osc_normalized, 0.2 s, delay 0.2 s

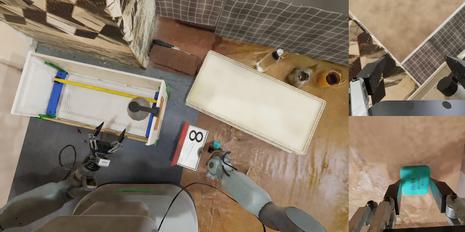R 224 -415 13, 23 -13 -96, 46 89 -1, 41. L 327 37 415, 79 -55 27, -26 -70 -67, 89. Camera 303 -199 1137, 9 2 -100, 0 -100 -2

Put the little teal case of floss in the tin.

[-0.003, 0.001, 0.104, -0.007, 0.005, -0.001, 1.00, 0.000, 0.000, 0.000, 0.000, 0.000, 0.000, -0.74]
